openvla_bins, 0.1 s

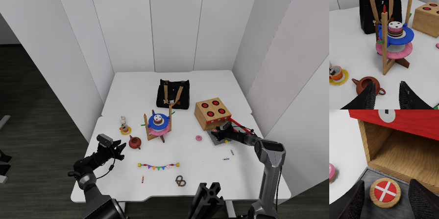R 344 143 1110, -59 -12 80, 73 -49 47, 51. L -214 171 814, 47 -27 84, 86 37 -36, 26. Camera 961, -2 -68 -73

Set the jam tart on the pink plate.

128 128 128 128 128 128 127 128 128 128 128 128 128 68
